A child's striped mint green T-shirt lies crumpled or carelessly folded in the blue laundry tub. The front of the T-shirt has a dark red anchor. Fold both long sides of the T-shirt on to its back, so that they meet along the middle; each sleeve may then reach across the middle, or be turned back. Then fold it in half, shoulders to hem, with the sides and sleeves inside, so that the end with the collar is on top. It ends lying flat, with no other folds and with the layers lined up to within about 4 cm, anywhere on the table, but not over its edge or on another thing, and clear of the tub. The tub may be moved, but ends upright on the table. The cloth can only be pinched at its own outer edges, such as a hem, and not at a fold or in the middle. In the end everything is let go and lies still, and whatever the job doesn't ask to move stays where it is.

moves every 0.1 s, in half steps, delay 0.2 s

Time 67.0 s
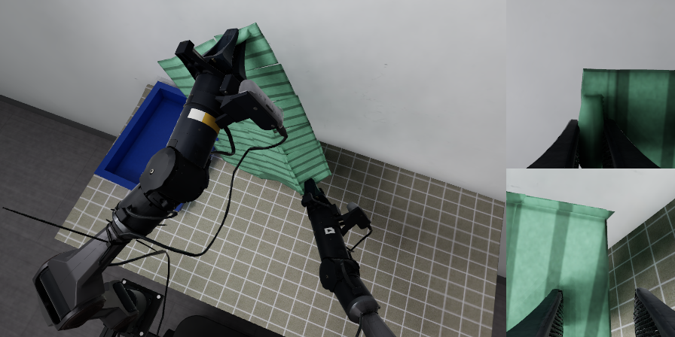C568 R536693320496534594557578474038 L495596341535486593555583491011

hold
hold
hold
hold
hold
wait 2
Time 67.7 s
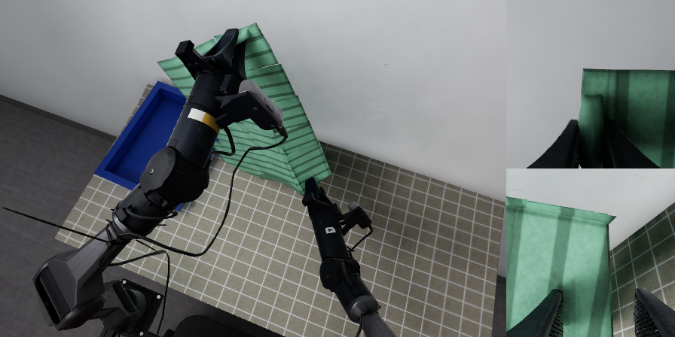C568 R537693320496534594557578474038 L495596341535486593555583491011

hold
hold
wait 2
R501498504500500500462
R504498509500500500462
R506500511500500500478
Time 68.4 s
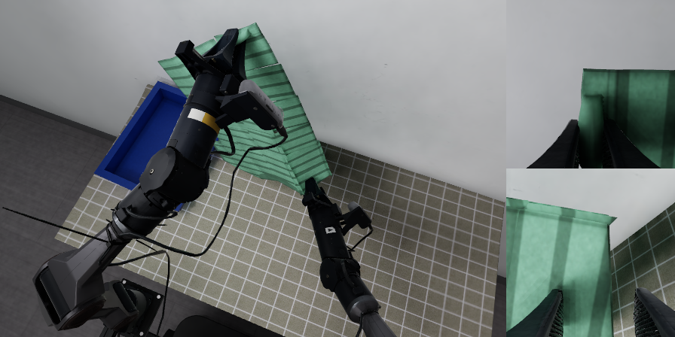C568 R537692321496533594557578475031 L495596341535486593555583491011

R506506511497500499489
R502512506496500500489
R499516503496500500489
R496518501495498498490
R498518501495498498490
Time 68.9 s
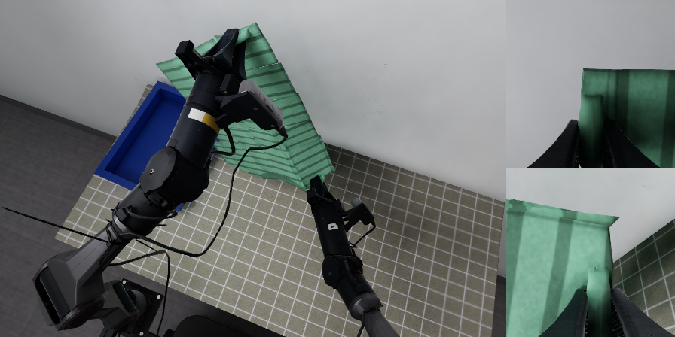C568 R538690322497531595556579476012 L495596341535486593555583491011

R497518499
R497518499
R497516499
R497512499
R497506499
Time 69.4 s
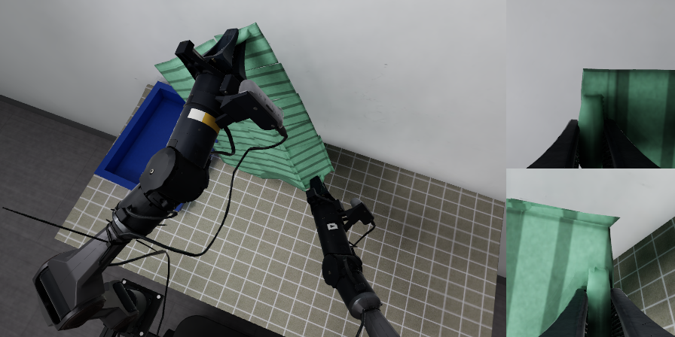C568 R538691323496532595557578476012 L495596341535486593555583491011

hold
hold
hold
hold
hold
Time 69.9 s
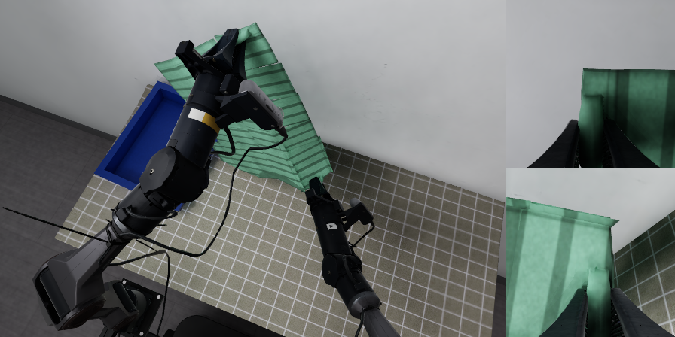C568 R538692323496533594557578475012 L495596341535486593555583491011

hold
hold
hold
hold
hold
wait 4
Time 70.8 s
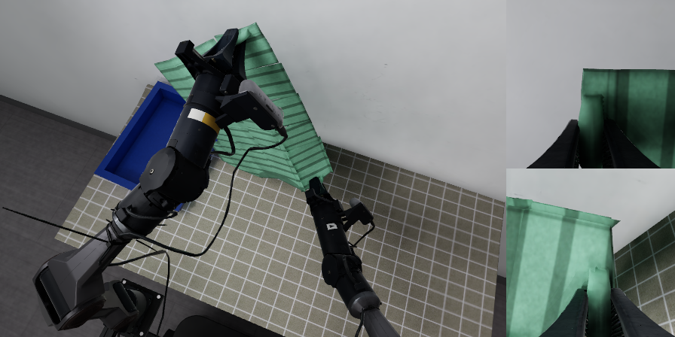C568 R538692323496533594558578475012 L495596341535486593555583491011

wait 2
R519496506497500493490 L488514507493498492490
R538492511497500486490 L475526514488496485490
R572480520495498470490 L456556525475492473490
R595468526494496457490 L440578533467490463490
R596456528493492449490 L442598539461488459490
R589450526495490446490 L451606540460488457490
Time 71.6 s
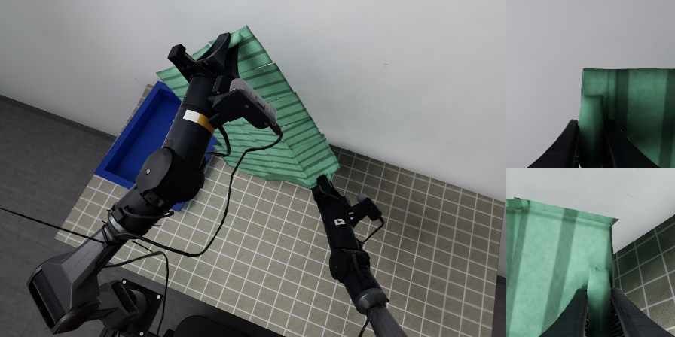C568 R545692325499537593564571473012 L491601343532491594562577487011

R582444525495490446490 L464610539461486459490
R581442527495490446490 L467614538461486459490
R576438531493490443490 L469614531461484455490
R574436536492488439490 L468616529460482451490
R562436539490488435490 L475616524461480448490
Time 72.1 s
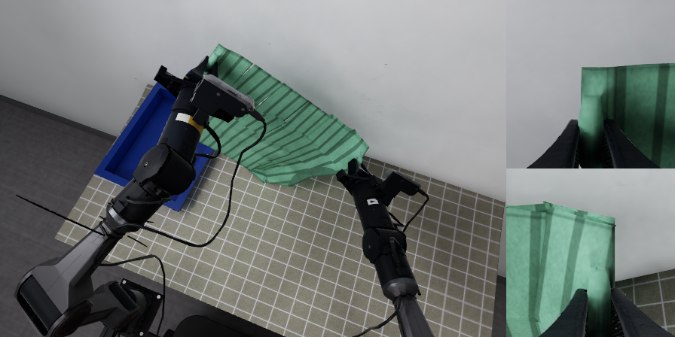C568 R562681331506539592587543476012 L481622351521510597582552477011

R552434540490486435490 L483618523462480450490
R545436539489490438490 L497624525463480454490
R546440538491492442490 L504630528463480458490
R540454527494496455490 L507608523469484469490
R533466520496498467490 L506582517477486479490
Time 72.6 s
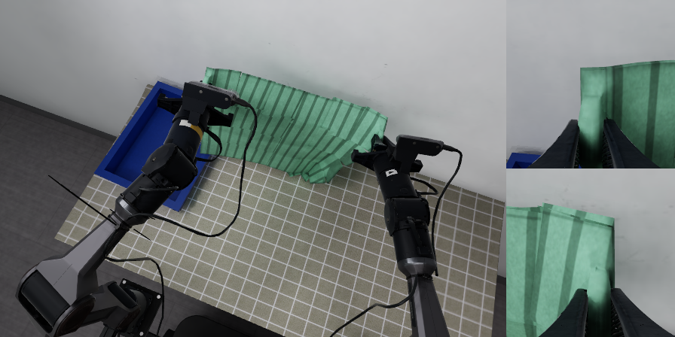C568 R572667341513541590599502484012 L476644355513530595597517481011

R524480508497502482490 L504546511487492488490
R519488504500502489490 L501528508492496495490
R515492499 L500520504
R511492500 L498518505
R511492500 L498516505
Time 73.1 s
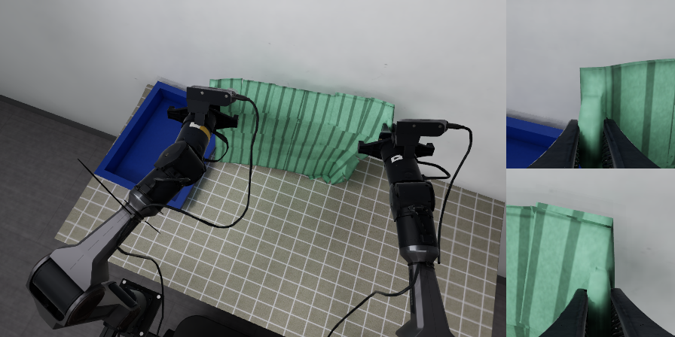C568 R576662344518541589598484487012 L477654358511539592599503486011

R511492500 L498516505
R511492500 L498512505
R506492500 L499508503
R503494501 L498506501
R500494500
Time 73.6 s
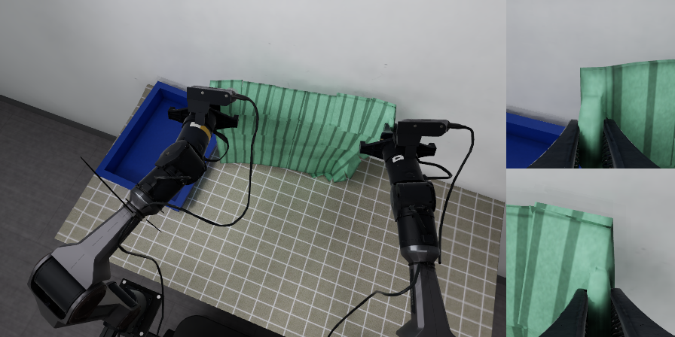C568 R577662344519541589598483487012 L477656358511540591599503487011

R500494500
R500494500
hold
hold
hold
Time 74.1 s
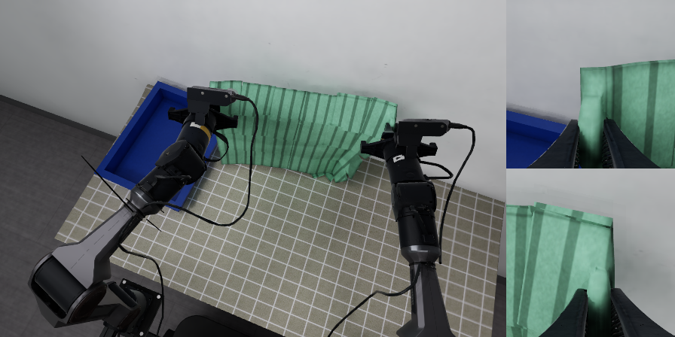C568 R577662344519540590598482487012 L477657358511541591599503487011

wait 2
R491518448489500504490 L493518447490502502490
R482540396477498507490 L483540398477504502490
R475588360450500510490 L477584361453500507490
R472630348430502512490 L476618351434496512490
R473680361416500515490 L477666365418498516490
R471712374410496517490 L477698378411502514490
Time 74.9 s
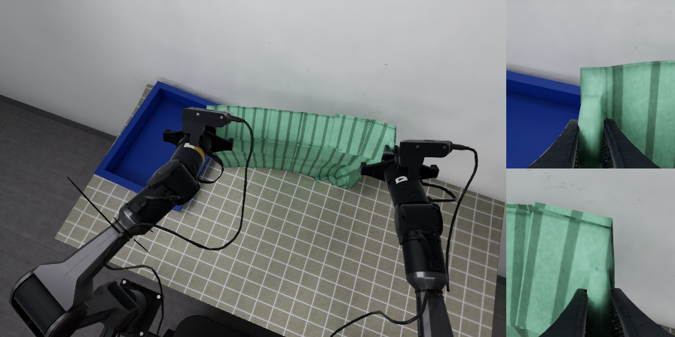C568 R576667329519552583598484488012 L474665343511554583599503486011

R469724385415494519490 L482712389420504513490
R469726390422494519490 L482716396428502512490
R472690369433496515490 L482676379440498510490
R472648348442498511490 L482632361449498507490
R471612344450498508490 L480596358459498505490
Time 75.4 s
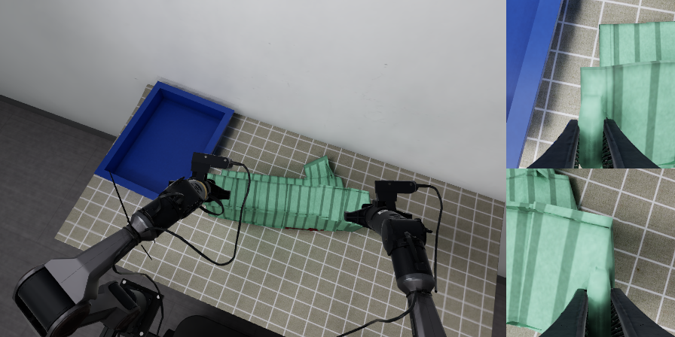C568 R571707304510589545600491496012 L469705320503591542598505483011

R471590351455498506490 L484580361465500505490
R473582373469498509490 L486570385480498497490
R476582391481498512490 L490568405489498489490
R478572419494498513490 L493560432496498484490
R484560440500498511490 L498550449500498483490
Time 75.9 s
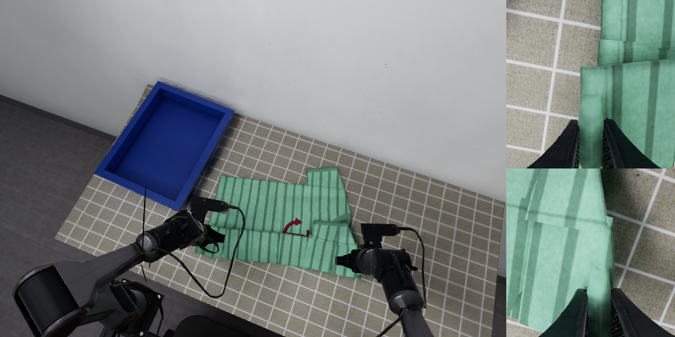C568 R567729276505598519600495499012 L464726293499598518598504482011

R490538461500498506490 L501528470501498487490
R493522475 L504512483500498494490
R493512481 L503504490
R493510481494500502490 L502502493
R494510479493500503490 L502502493
